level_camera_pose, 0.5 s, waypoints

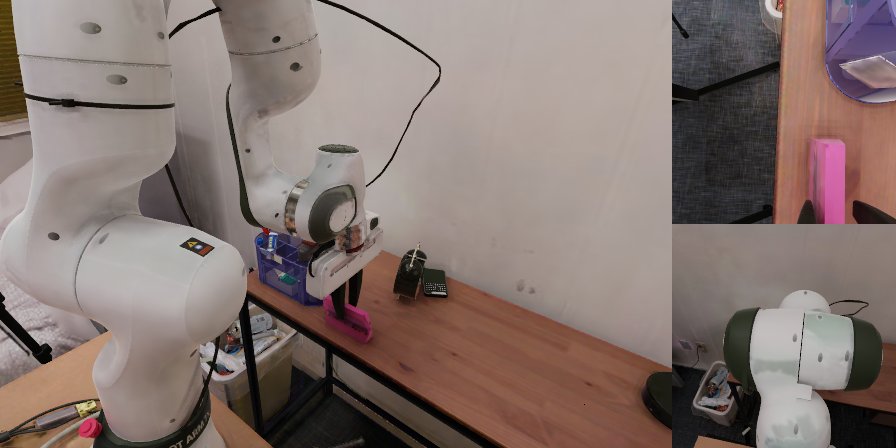R 22 553 652, 0 100 0, 62 0 79, 32. Camera 616, 0 48 88, 100 0 0
R505638413500600500562500579032

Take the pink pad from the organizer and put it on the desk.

R504625415500600500561500579034
